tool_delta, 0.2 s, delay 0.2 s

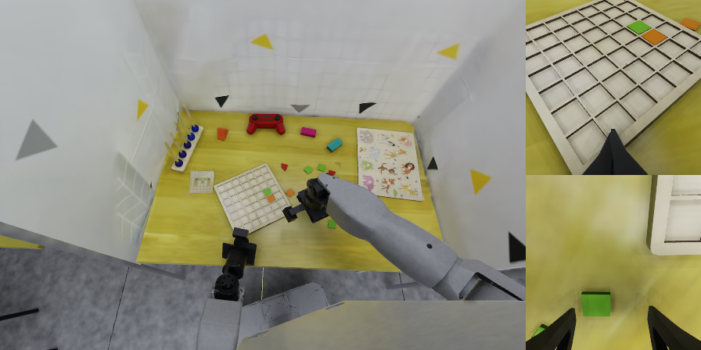R 157 854 277, 1 100 0, -43 0 90, 57. L -65 863 201, 18 51 84, 98 1 -21, 0. Base. Head -17 64. Camera 886, -1 90 44, 100 1 0

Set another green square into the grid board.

R496489509500501501485 L496500499500497500500 B500500500
